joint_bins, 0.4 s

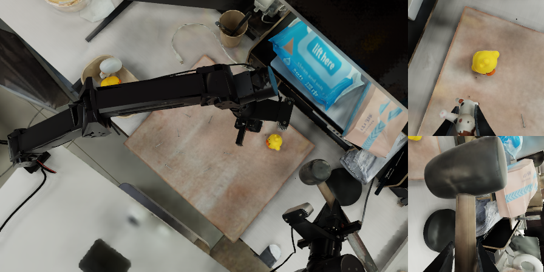R joints -21 70 37 0 -32 -89, 365 -344 147, 83 24 -50, 55 -21 81, 20. L joints -40 142 139 -61 11 25, 427 -96 102, 18 -43 -89, -92 -38 0, 17. Camera 180 -122 1022, 14 11 -98, 64 -77 0

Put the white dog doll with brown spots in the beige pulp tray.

128 128 128 128 128 128 0 135 71 34 164 126 124 0
